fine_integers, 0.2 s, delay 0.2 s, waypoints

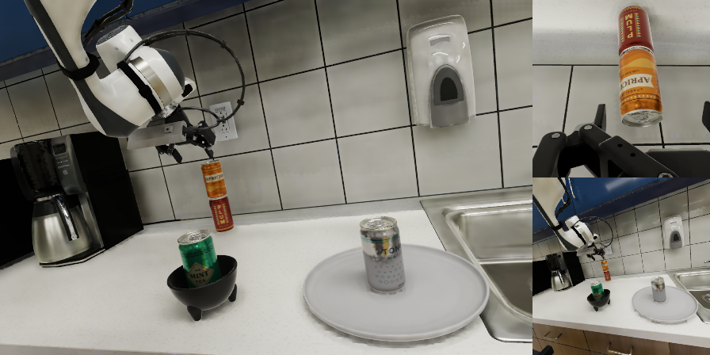R 689 191 227, 61 5 -79, -8 100 1, 88. Camera -40 -265 293, 92 35 -17, 32 -93 -19
68947,19109,22725,-931,24752,433,8760

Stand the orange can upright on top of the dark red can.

68153,18886,22886,-912,24743,301,8716
